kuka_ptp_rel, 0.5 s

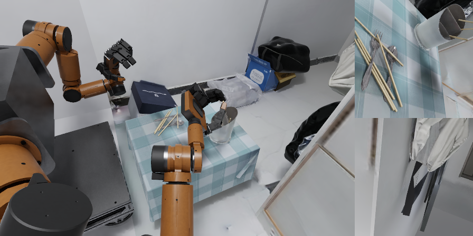R joints 137 -71 57 93 47 -29 55, 642 -208 322, 90 -27 34, -10 -89 -44, 10, tips -96 -83 140, -81 -92 138, -54 -104 135, -37 -90 42, -19 -109 34. L joints -81 -101 -108 108 -142 -78 -60, 340 167 305, 29 -82 -50, 59 -26 77, 84, tips -95 67 155, -127 154 152, -103 174 151, -37 90 43, -19 109 35. Camera 223 -673 794, 30 65 -70, 91 -42 0

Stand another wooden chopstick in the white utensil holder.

R: PTP_REL {A1 11.52, A2 -8.27, A3 -6.11, A4 -17.32, A5 -0.71, A6 -9.13, A7 6.13}
R: GRIP(9.0)
L: GRIP(83.9)
